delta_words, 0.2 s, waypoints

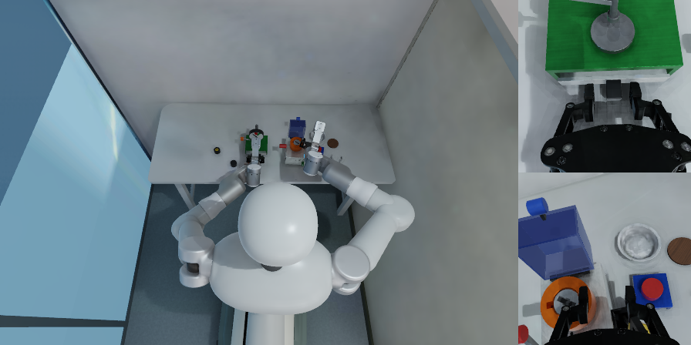R 236 1160 773, 10 59 80, 97 12 -21, 37. L -15 1283 768, 2 64 77, 100 1 -4, 33. Camera 1303, 0 89 47, 100 0 0

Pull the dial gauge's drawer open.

R left 14 up 24 away 27 tipaway 1 ccw 2 tipright 2 open 1 L right 2 tipaway 0 close 1
